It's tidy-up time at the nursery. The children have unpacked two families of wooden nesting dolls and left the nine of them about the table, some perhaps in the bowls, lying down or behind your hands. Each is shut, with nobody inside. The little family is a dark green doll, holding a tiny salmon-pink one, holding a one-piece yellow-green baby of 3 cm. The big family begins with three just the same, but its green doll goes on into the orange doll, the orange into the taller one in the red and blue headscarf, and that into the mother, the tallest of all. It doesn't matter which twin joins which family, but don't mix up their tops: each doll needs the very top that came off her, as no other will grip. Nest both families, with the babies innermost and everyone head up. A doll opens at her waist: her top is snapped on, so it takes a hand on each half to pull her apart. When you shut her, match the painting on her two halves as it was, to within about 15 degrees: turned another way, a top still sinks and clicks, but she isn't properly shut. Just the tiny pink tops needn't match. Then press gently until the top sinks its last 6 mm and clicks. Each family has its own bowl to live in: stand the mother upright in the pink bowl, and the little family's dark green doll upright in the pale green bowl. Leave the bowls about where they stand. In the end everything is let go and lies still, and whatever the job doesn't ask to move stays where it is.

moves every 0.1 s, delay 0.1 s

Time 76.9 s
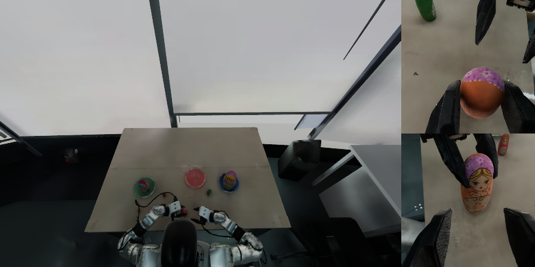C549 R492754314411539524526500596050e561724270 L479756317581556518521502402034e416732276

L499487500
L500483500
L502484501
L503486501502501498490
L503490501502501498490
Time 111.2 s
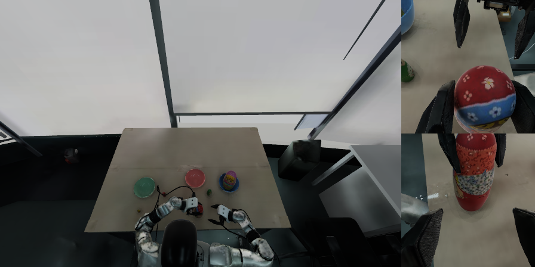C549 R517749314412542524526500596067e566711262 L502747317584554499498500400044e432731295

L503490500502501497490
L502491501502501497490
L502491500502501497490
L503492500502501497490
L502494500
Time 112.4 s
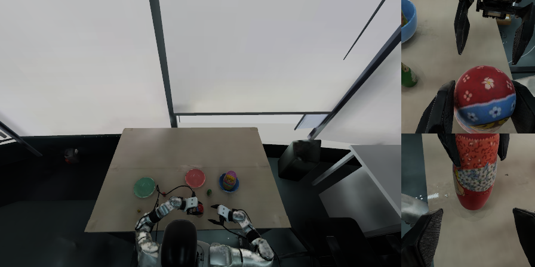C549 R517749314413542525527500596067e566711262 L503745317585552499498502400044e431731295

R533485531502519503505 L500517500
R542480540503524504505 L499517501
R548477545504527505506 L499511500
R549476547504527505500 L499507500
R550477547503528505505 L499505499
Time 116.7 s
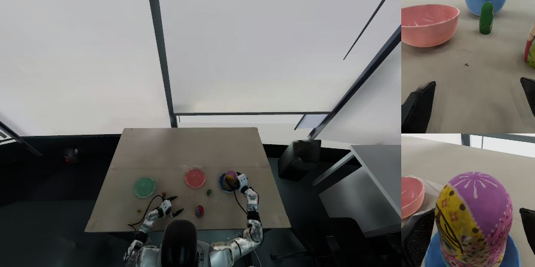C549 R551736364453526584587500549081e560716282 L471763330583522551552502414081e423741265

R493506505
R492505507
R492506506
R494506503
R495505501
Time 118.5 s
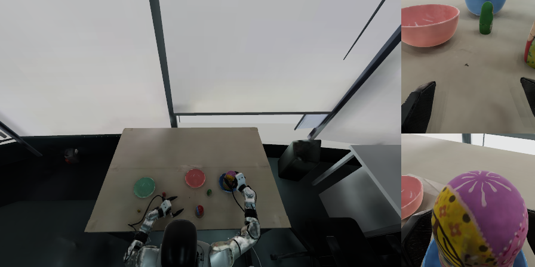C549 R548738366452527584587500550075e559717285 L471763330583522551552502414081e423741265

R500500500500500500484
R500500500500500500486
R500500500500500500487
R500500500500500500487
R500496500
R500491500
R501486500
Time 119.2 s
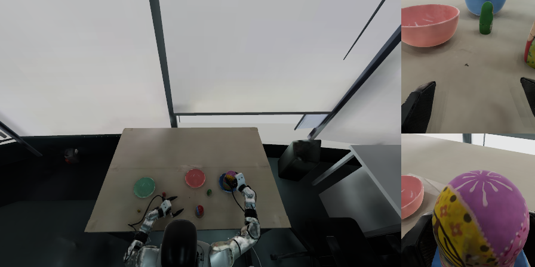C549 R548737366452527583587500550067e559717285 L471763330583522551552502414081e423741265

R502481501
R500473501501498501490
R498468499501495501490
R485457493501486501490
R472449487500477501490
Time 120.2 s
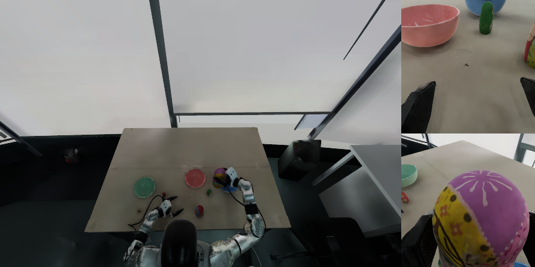C549 R525716357423528558560499580067e560708287 L471763330583522551552502414081e423741265

R432498470499478501490
R432500470500478501490
R433503470500479501490
R442521473500477500490
R451536477500474499490
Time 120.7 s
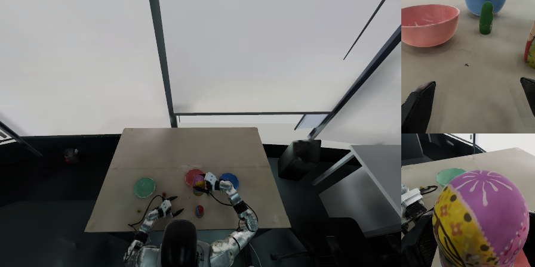C549 R494717345408526528529501596067e555711292 L471763330583522551552502414081e423741265

R471549487501477499490
R486553494501482499490e472527509
R498538499502490499490
R501522501501496499490
R503506502
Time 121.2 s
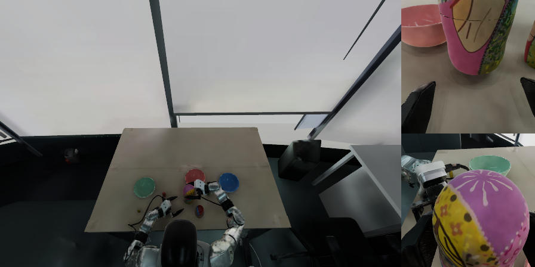C549 R483735340404527501501501600067e545721298 L471763330583522551552502414081e423741265

hold
hold
hold
R499502500
R499505500
R499506500
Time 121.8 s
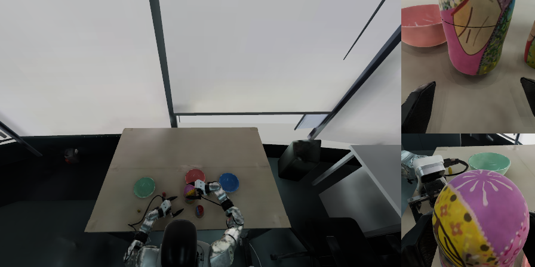C549 R483737341404527501501500600067e544722298 L471763330583522551552502414081e423741265

R499507500
R499507500
R500506500
R500503499
hold
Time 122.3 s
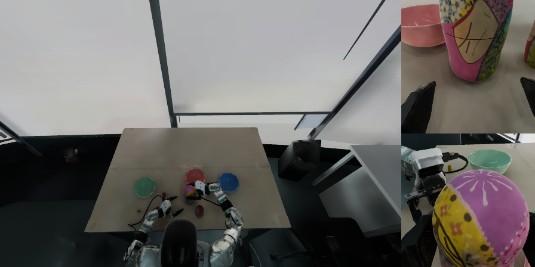C549 R483739341404526501501500600067e543723297 L471762330583522551552502414081e423741265

R500501499500500500516
R500501499500500500516
R500501500500500500512
hold
hold
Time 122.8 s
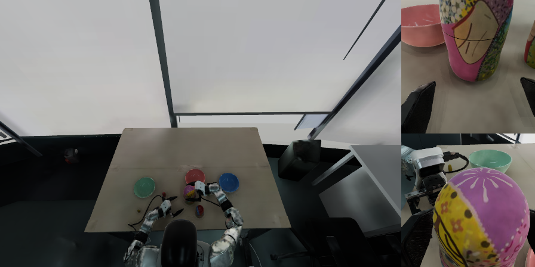C549 R483740340403526501501500600081e543723297 L471762330583522551552502414081e423741265

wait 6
R506497500 L509502505
R513494500 L519503511
R507494500 L525507515
R498496500 L523510513
R494499499 L516510508
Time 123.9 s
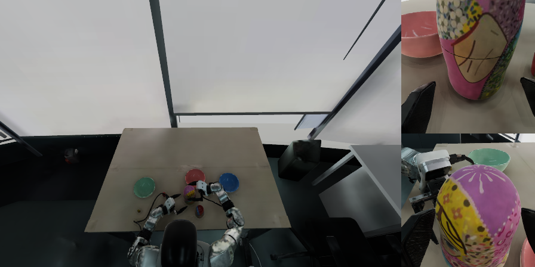C549 R485739340404527501500499600081e544722297 L478762334584520551552502415081e426743269

R492500499 L513509506
R490501499 L512507506
R492501499 L512505506
R496501500 L510505505
L510505504
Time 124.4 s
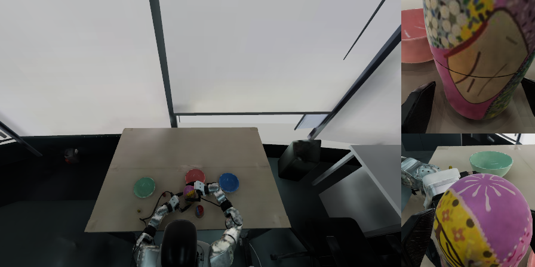C549 R482739340403526500500500600081e543723297 L483764337583521551552501415081e431744273

L509504504
L509503504
L509503504
L508503503
L505502502
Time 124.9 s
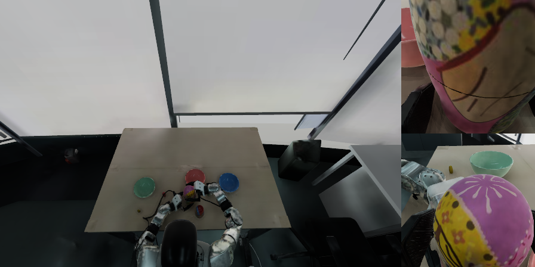C549 R482739340403526500500500600081e543723298 L486766339583522551552501415081e433745275

L503501501
L503500500
L503499500
L504499500
L503499500
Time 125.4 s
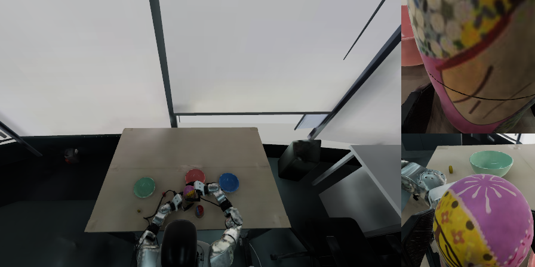C549 R482739340403526500500500600081e543723298 L487766339583522551552501415081e433745276

L502500500
L501500500
hold
hold
R500500500500500500472 L501500500500500500479
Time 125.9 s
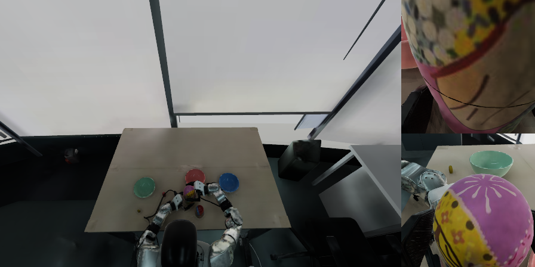C549 R482739340403526500500500600081e543723298 L487766339583522551552501414081e434745276

R500500500500500500472 L500500500500500500479
R500500499500500500484 L500500500500500500487
R500500500500500500486 L500500500500500500488
R500500499500500500487 L500500500500500500488
R500500499500500500487 L500500500500500500489
R500497499500500501490 L500505500499500501490
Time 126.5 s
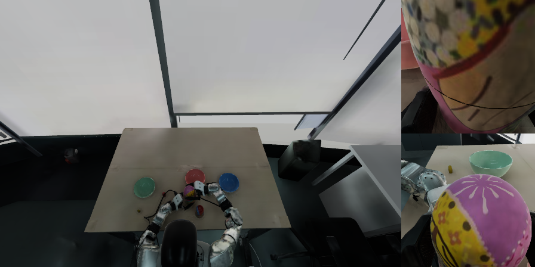C549 R482739340404526500500500600067e543723298 L487766339583522551552501414072e434745276

R500495499501500502490 L500510500497500502490
R500489500502500504490 L500514499496500503490
R500485500503500506490 L500517498495500504490
R499480499503499506490 L499516498495500504490
R498475499503499505490 L498515497495500503490
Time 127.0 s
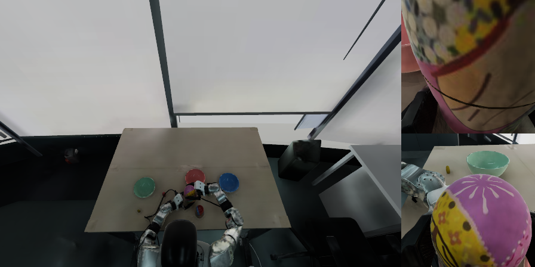C549 R482739341403526503503499600067e544723297 L488766340584521550551503414072e434745277

R497474498502498503490 L496515497495499503490
R498479499499499500490 L496514496495499503490
R501483501497500498490 L496515496495499503490
R501484501497501498490 L497515496495499503490
R501486501 L496510497496499502490
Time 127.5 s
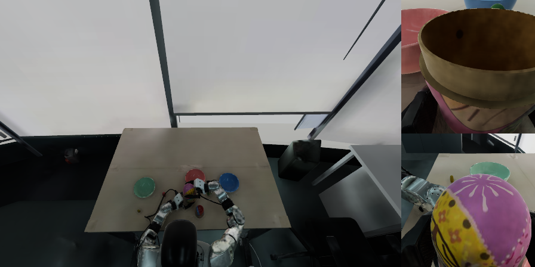C549 R481730340403525500499499600067e545720298 L488766340584521550551503414072e435745278

R501488501 L496505496498499501490
R501492502 L496501496
R502494502 L497497496500500500490
R502495503 L497498498
R502495503 L498499499
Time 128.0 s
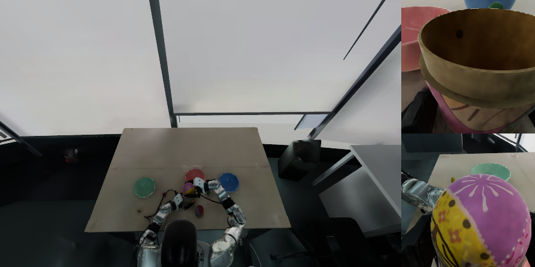C549 R481728340404526500500500600067e545718299 L488766340583523550551502414072e434745277

R501496502 L498499499
R501496503 L498499500
R501497502 L498499500
R501498502 L498499500
L498499500
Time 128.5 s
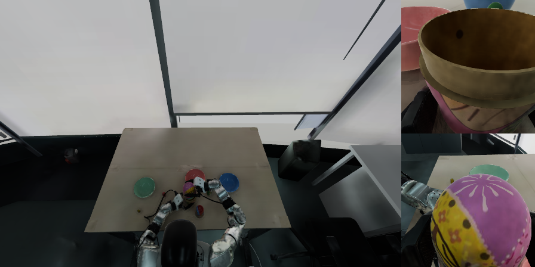C549 R481727340403526500500500600067e545718299 L488766339583523550551502414072e434745277

hold
hold
hold
hold
L500500500500500500514
L500500500500500500511
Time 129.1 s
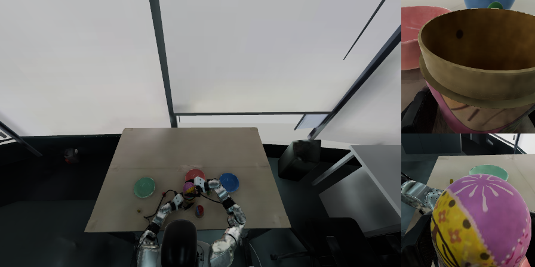C549 R482727340403525501501500600067e545718299 L487766339583523550551502414073e434745276

L500500500500500499508
L501498501
L501498501
L501498500
L501498500
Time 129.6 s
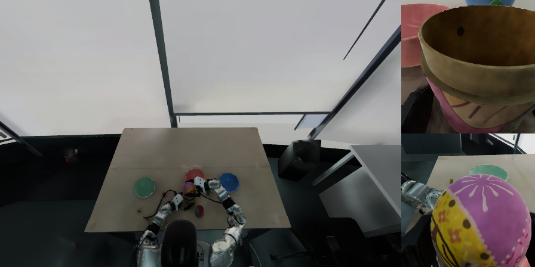C549 R482727340403525501501500600067e546717299 L487766339583523550551502414081e433745276

R514495505 L495497497
R528490509 L489497494
R545483515 L481495488
R554480518 L476493485
R547483517 L474489483
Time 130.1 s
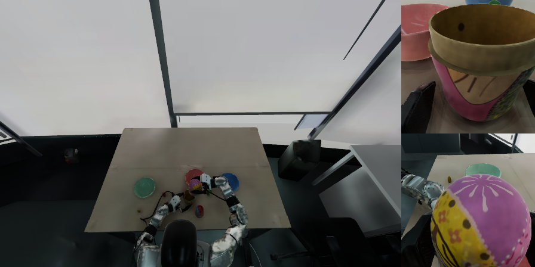C549 R493723344403526501501500600067e548714299 L482766336583523551552502414081e430744273

R536490513 L475486483500501500500
R519498506 L483468476498505505500
R509502502 L491450469496509510500
R502504499 L505444459494513514492
R500503499 L515449453492514515492
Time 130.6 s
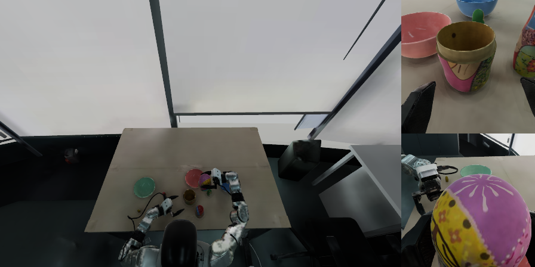C549 R504718348403524502502500600067e547710301 L473753326584531544545504411080e419737268

R500503500 L532471461492513515491
R500503500 L545490471492512514495
R500503500e501494500 L539506484492508511500
R500502499e502494500 L526514490492505510500
L510513497494501507500
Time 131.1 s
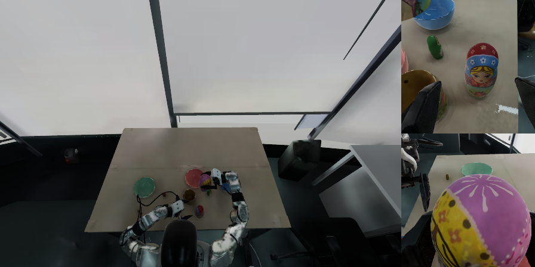C549 R504719348403526501501500600067e548709301 L488740315584547525527505404070e418730282

L502509501497499504500
L497507502498498503500
L497503503
L497503503
L498502503
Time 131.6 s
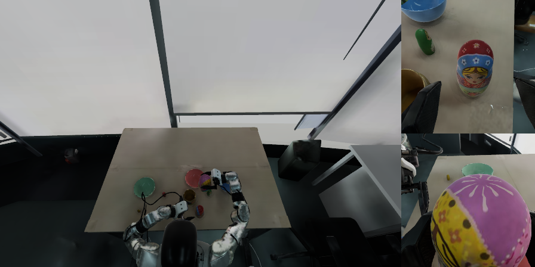C549 R504719348403525500501500600067e548708301 L490742314582552523525502403070e420731285

L498501503
L499501502
hold
hold
hold
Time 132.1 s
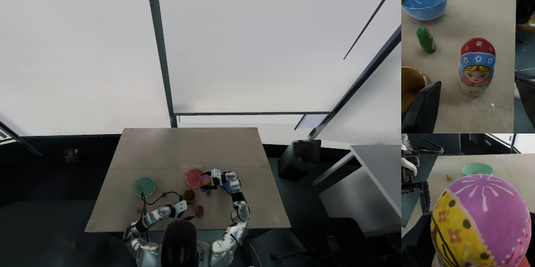C549 R504719348403525501501500600067e548708300 L490742314582552523526502403070e421731286

hold
L510506503
L521512505
L528517508
L530520509
L523517508
L517513506
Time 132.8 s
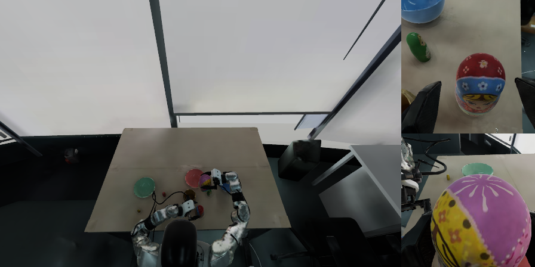C549 R504719348403525501501500600067e548708301 L500748316582552523526501403070e428734289

L508506503
L505501501
L502498500
L502498500
L502498500
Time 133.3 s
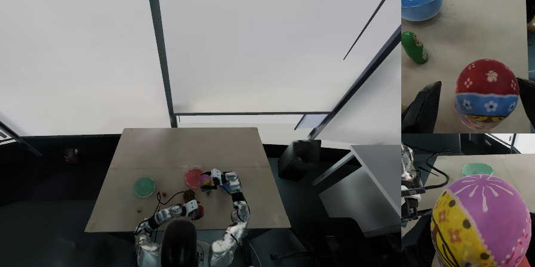C549 R504719348403525501501500600067e548708301 L502751317581554523526501404070e431735290

L502497500
L501498500
hold
hold
hold
hold
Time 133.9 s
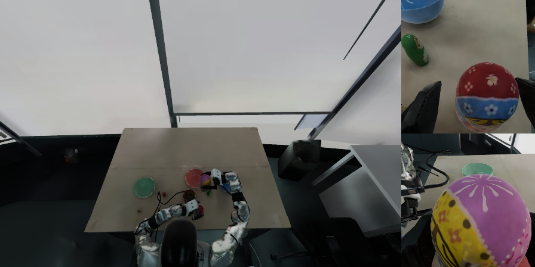C549 R504719348403525501501500600067e548708301 L503750318582553523526502404070e431735290

L500500500500500500463
L500500500500500500463
L500500500500500500477
L500500500500500500488
L500500500500500500489
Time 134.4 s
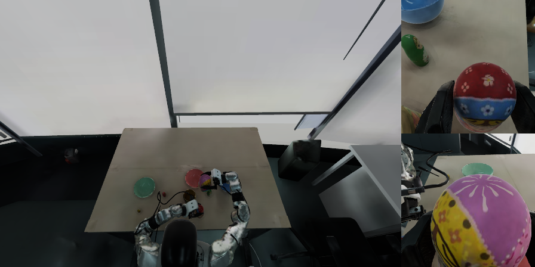C549 R504719348403525501501500600067e548708301 L503750318582553523526502404045e431735291

L500500500500500500489
L500496500
L500491500
L500486500
L501482499
L497479500
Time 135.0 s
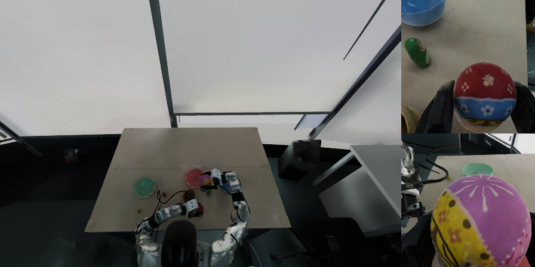C549 R504719348403525501501500600067e548708301 L503748318581553524526502404045e431735291

L494477500
L484463502
L476450502
L468445507
L463449512e473455510
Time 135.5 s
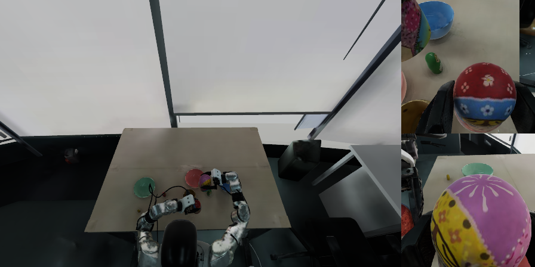C549 R504719348403525501501500600067e548708301 L497731319582552524526504403045e432728297

L468472531e467460499
L478490545497500497490
L493510550
L500517549
L503515530
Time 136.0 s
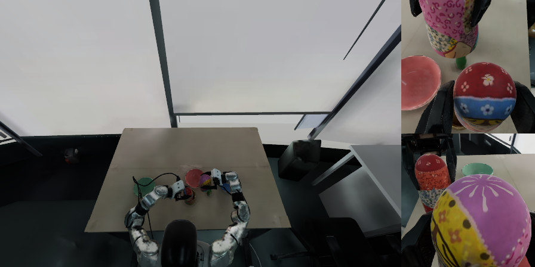C549 R504719348403525501501500600067e548708301 L487724334582552523526500404045e423716299

L501509516
L499502505
L500499503
L500498502
L500497502
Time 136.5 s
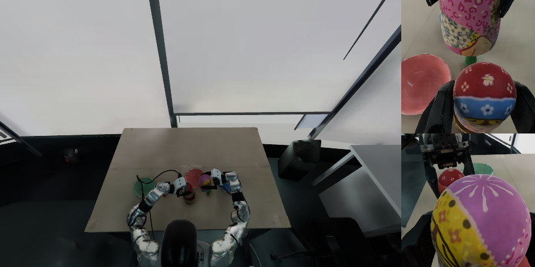C549 R504719348403525501501500600067e548708301 L487728339582553523526501404045e425716300

L499497502
L499497502
L500497502
L500497502
L500497501
L500497501
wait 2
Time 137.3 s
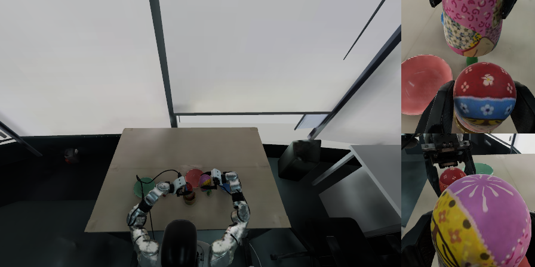C549 R504719348403525501501500600067e548708301 L487728339582552524527501404045e425716300

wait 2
L500501500
L500502500
L499507500
L499513500
L499516499
L500517499
